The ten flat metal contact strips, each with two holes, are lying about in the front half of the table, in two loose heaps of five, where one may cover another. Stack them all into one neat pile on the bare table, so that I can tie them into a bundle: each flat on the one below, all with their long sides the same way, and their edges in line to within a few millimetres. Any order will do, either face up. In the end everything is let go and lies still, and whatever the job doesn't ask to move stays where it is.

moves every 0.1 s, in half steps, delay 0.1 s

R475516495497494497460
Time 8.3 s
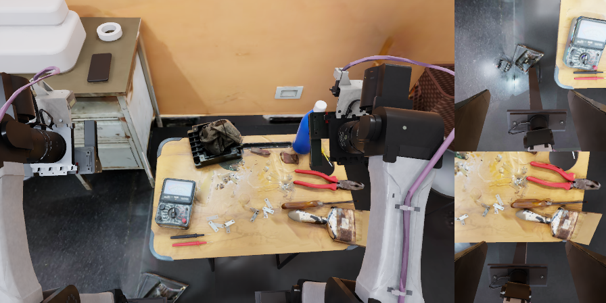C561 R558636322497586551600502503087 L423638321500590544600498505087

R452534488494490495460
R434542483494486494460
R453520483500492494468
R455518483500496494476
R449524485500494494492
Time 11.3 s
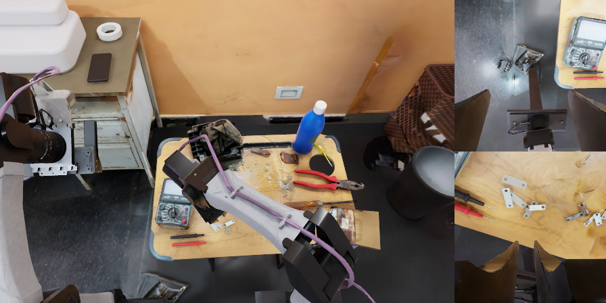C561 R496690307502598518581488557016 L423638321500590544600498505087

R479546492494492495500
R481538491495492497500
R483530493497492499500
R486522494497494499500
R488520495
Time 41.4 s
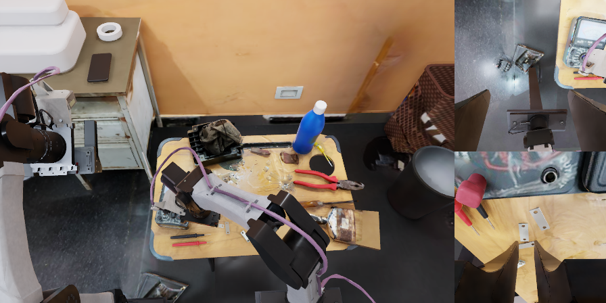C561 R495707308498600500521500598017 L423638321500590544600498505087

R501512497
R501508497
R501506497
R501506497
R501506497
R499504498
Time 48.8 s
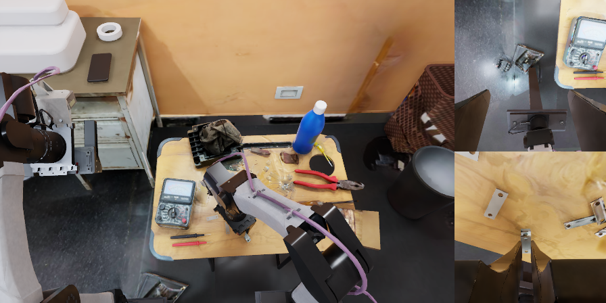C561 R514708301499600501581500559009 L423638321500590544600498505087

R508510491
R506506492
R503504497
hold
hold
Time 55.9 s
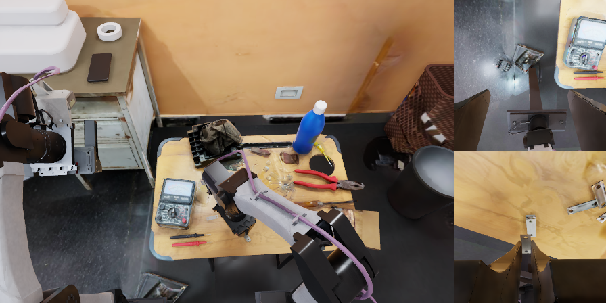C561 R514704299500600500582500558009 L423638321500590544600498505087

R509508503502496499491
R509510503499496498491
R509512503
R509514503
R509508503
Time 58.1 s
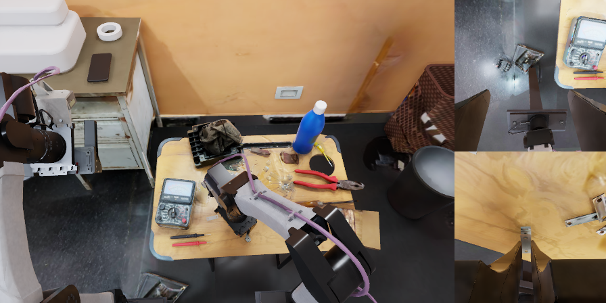C561 R515708300499600501580500560009 L423638321500590544600498505087

R501504497
R499504498
hold
hold
hold
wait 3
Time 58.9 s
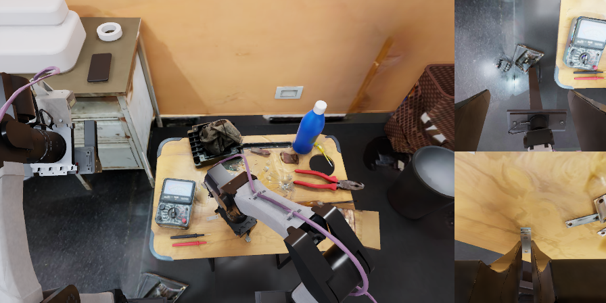C561 R515709300500600500580500560009 L423638321500590544600498505087

hold
R500500500500500500516
R501500502500500500516
R500500500500500500513
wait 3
R492480513506500506500
R481462525514500510500
R489450531513486508500
R495436537513474508500
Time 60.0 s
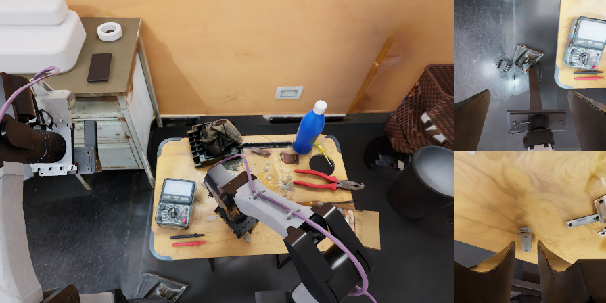C561 R515708300499600501580500560024 L423638321500590544600498505087

R519450553510466505492
R538468568509464503492
R546480567506464500495
R548490567503458497500
R547498563499456496500
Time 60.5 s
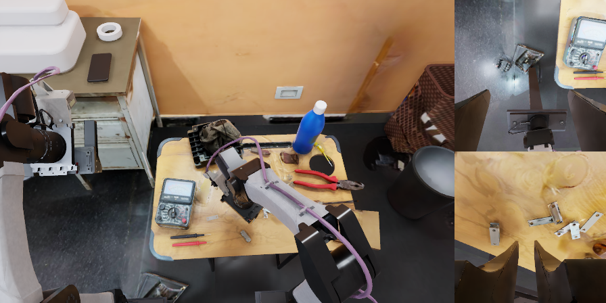C561 R521703310497600505569499572017 L423638321500590544600498505087

R537498549499462496500
R531492545501462497500
R526488542502462499500
R525486540502466499500
R518496524499476498500
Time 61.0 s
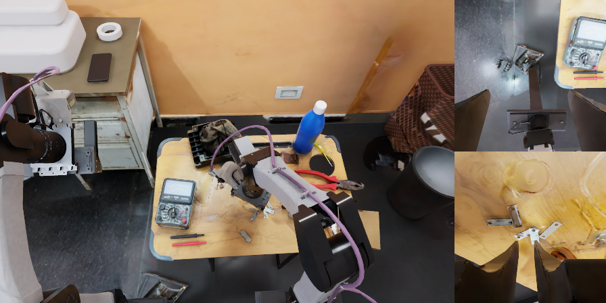C561 R529704319498600503552498585017 L423638321500590544600498505087

R509502508499484498500
R504506501497492499500
R506508494
R507514489
R507514487495498497500
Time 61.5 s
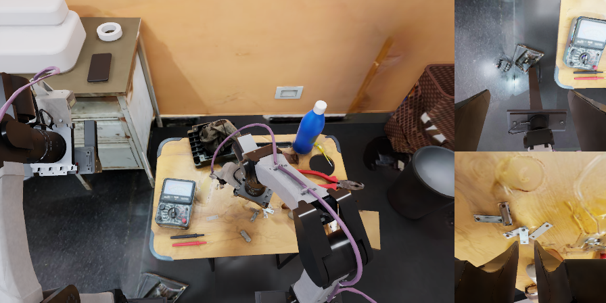C561 R530705320499600502545499590017 L423638321500590544600498505087

R507514489
R505514494
R505510494
R505506494
R503504497
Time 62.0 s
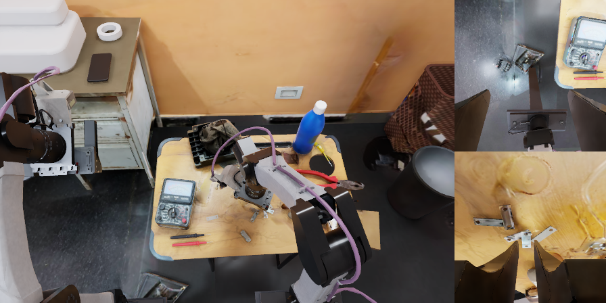C561 R531707319499600500544500590017 L423638321500590544600498505087

R503504497
R503504497
R503502497
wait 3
R502506499
R504512499
R504514499
R502512499
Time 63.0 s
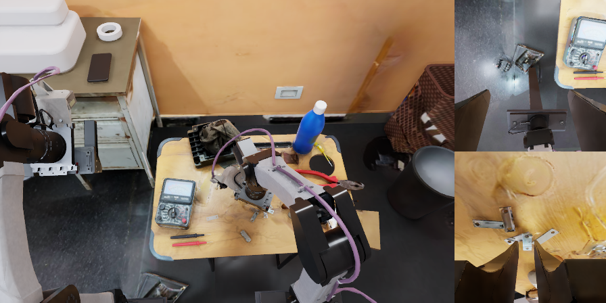C561 R531709319500600500544501590017 L423638321500590544600498505087

R501508502
R501504502
hold
hold
hold
R499500503501500502483
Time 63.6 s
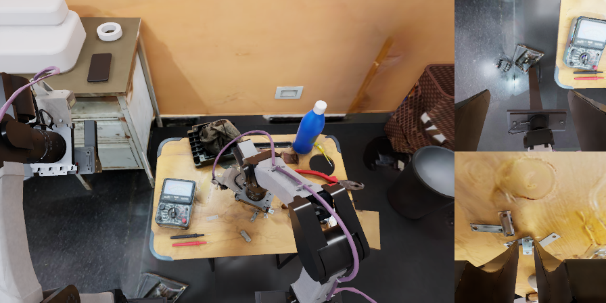C561 R532710319500600499544501590017 L423638321500590544600498505087

R498500501501500502483
R500500500500500500491
R500500500500500500491
R500500500500500500491
R494480514508500504491
R488460529514500506491
R481434521514514506491
R476408510515528508491
R458420488513536508491
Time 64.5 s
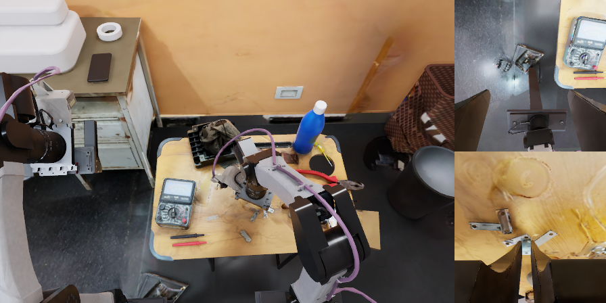C561 R531708319499600500546500589009 L423638321500590544600498505087

R445450467511538507491
R438474450504536505491
R443488434501542504491
R452492429499544503491
R460490441499540503491
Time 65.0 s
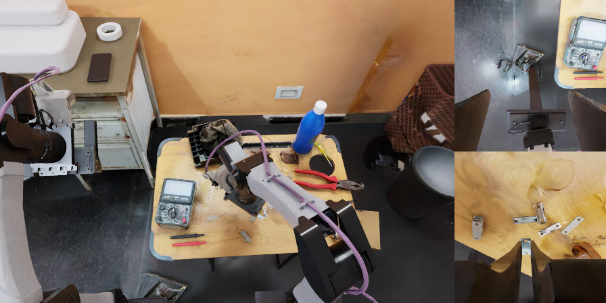C561 R522702311498600503562499579009 L423638321500590544600498505087

R464486453501540502491
R466486460501540504491
R468486466503538503491
R478484476503528503491
R486492483501518502491
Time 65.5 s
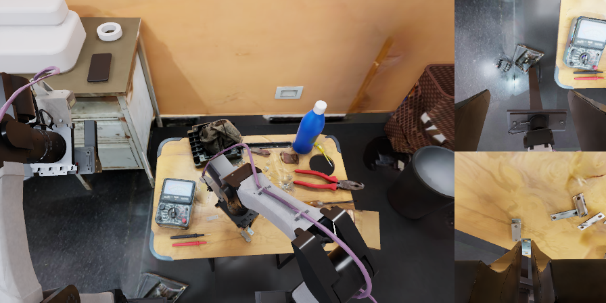C561 R515703303499600502577500564009 L423638321500590544600498505087

R493498490501512502491
R494504489500506500491
R495508491
R494510494500502500491
R494510495
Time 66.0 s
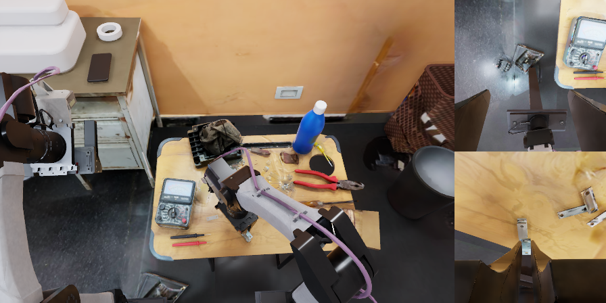C561 R515704301499600501580500560009 L423638321500590544600498505087

R494510495
R494508495
R494504495
R494500495
R492500496
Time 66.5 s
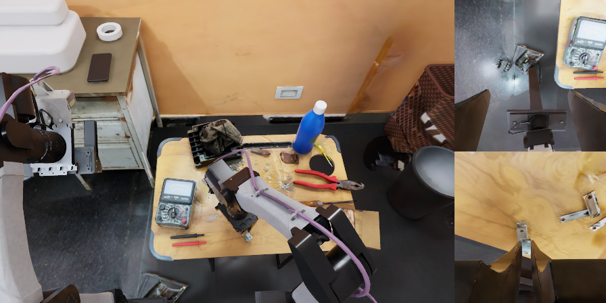C561 R515706301499600501580500560009 L423638321500590544600498505087

R492500496
R495500497
hold
hold
hold
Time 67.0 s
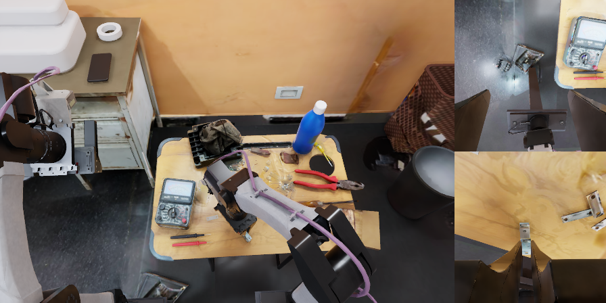C561 R515706301499600501581500559009 L423638321500590544600498505087

R498504501
R498510501
R499512498
R501512497
R501506497
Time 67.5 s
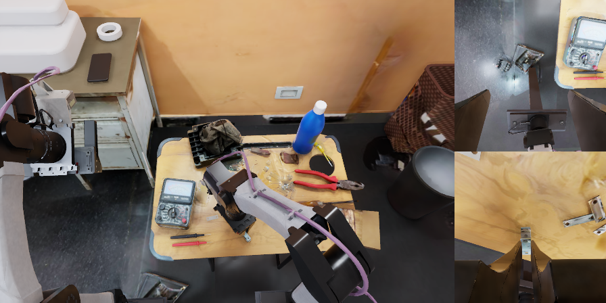C561 R514707301499600501581500559009 L423638321500590544600498505087

hold
hold
hold
R502502499497500499516
R502500499497500499516
R500500500500500500513
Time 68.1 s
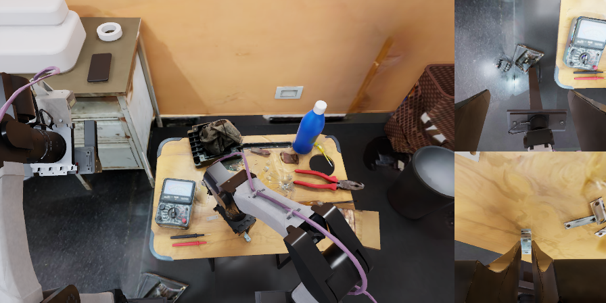C561 R514708301499600501581500559017 L423638321500590544600498505087

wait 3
R492480513506500505500
R483460524514500510500
R489450533512514511500
R498440539512528511500
R523458552509538508492
R545476561506544505492
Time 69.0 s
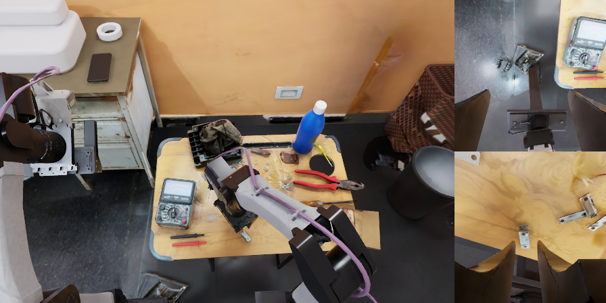C561 R514704303498600503584500554023 L423638321500590544600498505087

R535484550503532503495
R533492546501530502500
R538502547498534501500
R545504551498540501500
R544500551499542503500
